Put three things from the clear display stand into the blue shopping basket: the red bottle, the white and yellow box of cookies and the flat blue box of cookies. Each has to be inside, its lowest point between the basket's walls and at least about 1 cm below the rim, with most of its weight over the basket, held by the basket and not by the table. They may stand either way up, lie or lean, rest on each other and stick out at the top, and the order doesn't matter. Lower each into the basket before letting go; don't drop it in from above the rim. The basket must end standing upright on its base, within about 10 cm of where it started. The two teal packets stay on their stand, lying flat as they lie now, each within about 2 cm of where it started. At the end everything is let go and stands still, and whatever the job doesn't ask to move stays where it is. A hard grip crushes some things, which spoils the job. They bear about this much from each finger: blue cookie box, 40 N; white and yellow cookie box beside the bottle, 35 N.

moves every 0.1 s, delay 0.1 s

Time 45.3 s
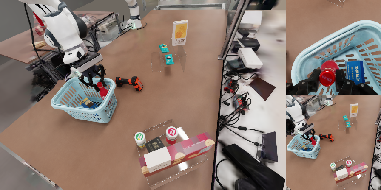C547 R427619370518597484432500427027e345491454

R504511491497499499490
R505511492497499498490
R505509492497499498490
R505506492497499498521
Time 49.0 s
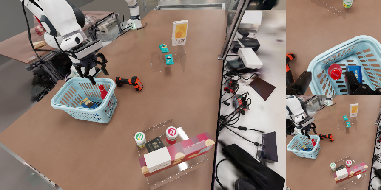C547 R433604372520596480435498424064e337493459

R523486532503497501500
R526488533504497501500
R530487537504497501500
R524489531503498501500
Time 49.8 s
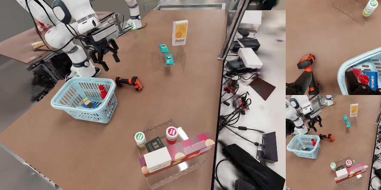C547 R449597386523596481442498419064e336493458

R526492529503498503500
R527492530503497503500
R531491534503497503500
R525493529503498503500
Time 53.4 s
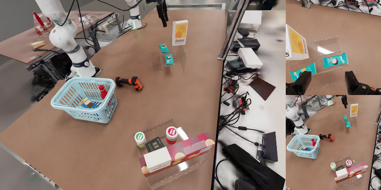C547 R529578453526596491476497403064e391493458

R528503534504497503500
R529504535504496504500
R531504537504496504500
R526504533504497504500
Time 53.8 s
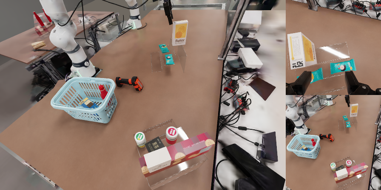C547 R538578460526596492480497402064e399496459

R524505531504497504500
R521504527504497503500
R518503525504497503500
R515503523504498503500
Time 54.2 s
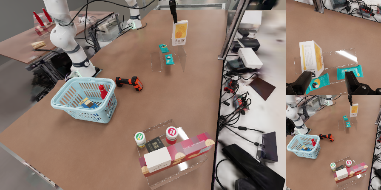C547 R545580467526596492483497402064e407501461

R511502521504498504500
R508502519504498504500
R507501518504498503500
R506501517504498503500
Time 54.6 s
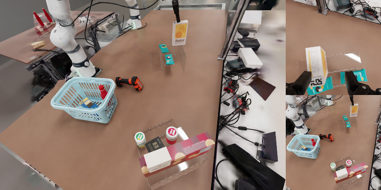C547 R550581470526596493484497401064e411503462

R504501517503498503500
R504501517503498504500
R502501515503498504500
R500500513503498503500
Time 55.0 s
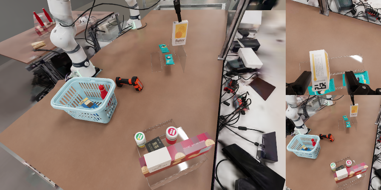C547 R552581472526596493485497401064e413505463

R498500510503499503500
R497500509503499503500
R496499509503499503500
R496500509503499503500
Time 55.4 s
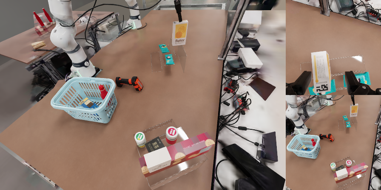C547 R553581473526596493485497401064e414506463

R496500509503499503500
R495500509503499503500
R495500509503499503500
R495500509503499503500
R495500509503499503500
R495500509503499503500
R496500508503499503500
R498500506503499502500
R500500502
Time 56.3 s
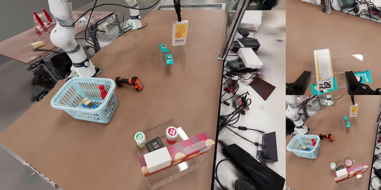C547 R552581475524597495485498401064e415506463

hold
hold
hold
hold
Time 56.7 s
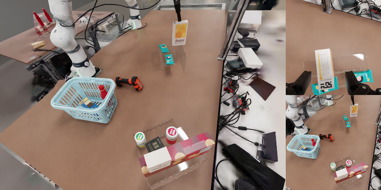C547 R552581475524597495485499401064e415506463

hold
hold
hold
hold
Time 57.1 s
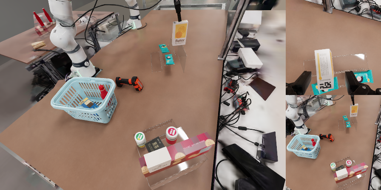C547 R552581475523597497486500401064e415506463

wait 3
R501503504500494500500
R502506509500487500500
R505516509500489500500
R508525507500493499500
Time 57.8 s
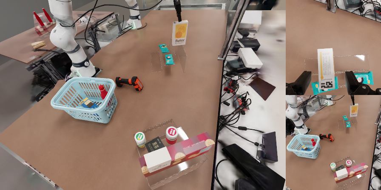C547 R552582476523597498493500400064e416507463

R510530503500497499500
R512531502
R511524501
R510517500500500497500
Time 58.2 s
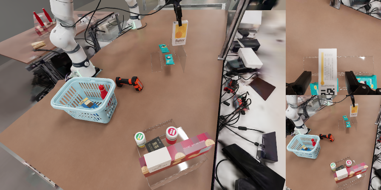C547 R553590477521598499497499400064e418509463

R508508500500500497468
R506502500500500496468
R506499500500500496469
R505498500500500497477
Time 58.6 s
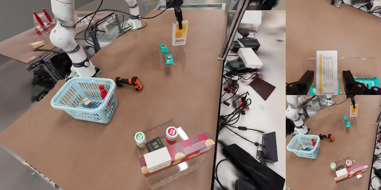C547 R554594477521598499497500400051e420511463

R504499500500500497484
R504499500500500497491
R503500500
R503500500
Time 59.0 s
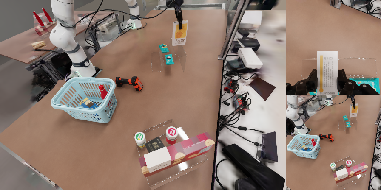C547 R554593477521598499497500400032e420511463

R503500500
R503500500
R503500500
R503500500
R502500500
hold
R498491499
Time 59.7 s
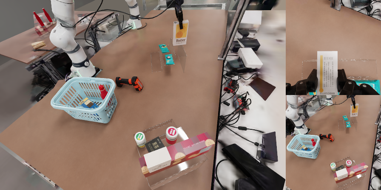C547 R555593478523597499497500400032e420511463

R497481499
R490468493
R482457487
R480463488
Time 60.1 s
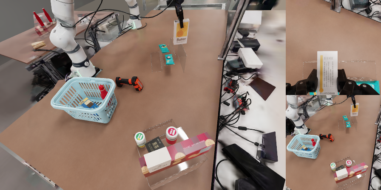C547 R556590477525597499497500400032e419510462

R480474491
R482487496
R484497499500499503500
R485500500500499503500
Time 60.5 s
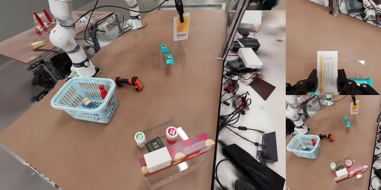C547 R555582474526596499497500400032e416507462

R486500500500500503500
R487498499
R488497499
R488496499
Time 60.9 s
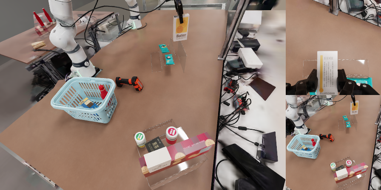C547 R554583475526597499497500400032e416507462

R488496499
R488496499
R488496499
R489496499
R491497499
R494498500
R496500500
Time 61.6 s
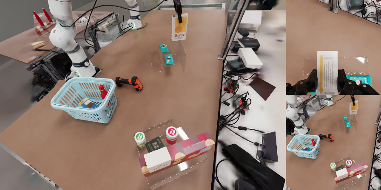C547 R552582474524597499497500400032e415506462

R497501500
R498501500
hold
hold
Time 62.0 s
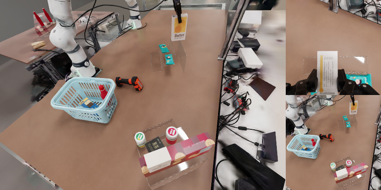C547 R551582474524597499497500400032e414506461

hold
R487499491500499500500
R475498482
R472497479
R467496475500498499500
R465496474500497498500
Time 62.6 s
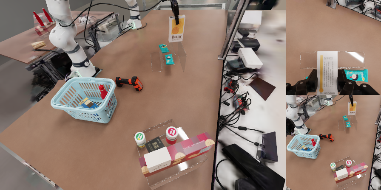C547 R546582470522598499497500400032e410503460

R463497473500497497500
R470498478500498497500
R469498477500498497500
R468498476500498497500
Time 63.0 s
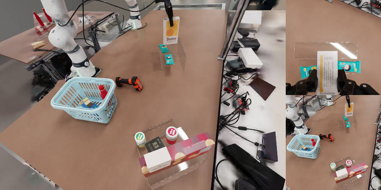C547 R535581463521598500500500400032e400497458

R466498472500497496500
R473497476500498496500
R471496475499498496500
R470496474499498496500
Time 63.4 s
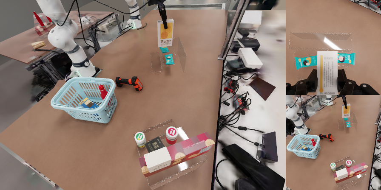C547 R525581456521598500502500400032e391493457

R467496471500498496500
R474496476500498496500
R473495474500498496500
R472495473500498496500
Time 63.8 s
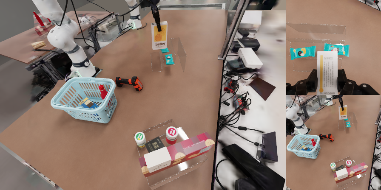C547 R515581449521598500504500400032e381490457

R469495471500498496500
R476495475500498496500
R475494474499498496500
R473494473499498496500
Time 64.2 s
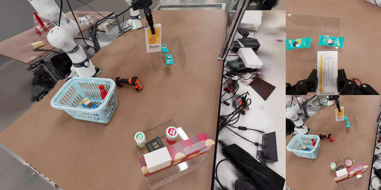C547 R505580442521598501506500400032e373489456

R470494470499498496500
R476494475500499496500
R475494474500498496500
R473494473500498496500
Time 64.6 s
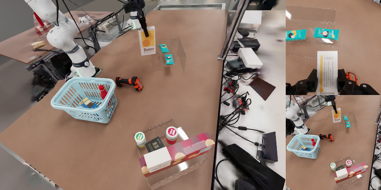C547 R495580435521598501507499400032e364489457

R469494470500498496500
R475494475500498496500
R473493474500498497500
R472492474499498497500
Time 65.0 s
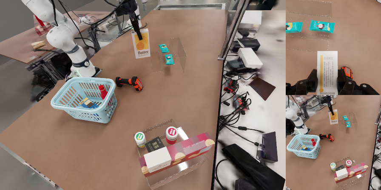C547 R486580428522598501509499400032e356489457

R467492470499498498500
R473493474
R470493472
R468493470499498498500
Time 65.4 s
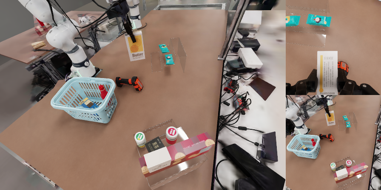C547 R477579421523597502511500401032e348490458

R464493467498497499500
R470493470498498499500
R468492469497498499500
R467493468497498499500
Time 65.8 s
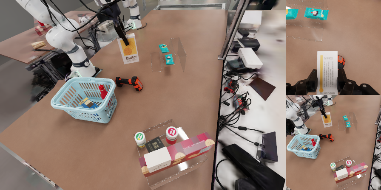C547 R468579415524597504513501401032e341492459

R463493465497497499500
R470493469497498499500
R469493469497498499500
R467493468497498500500
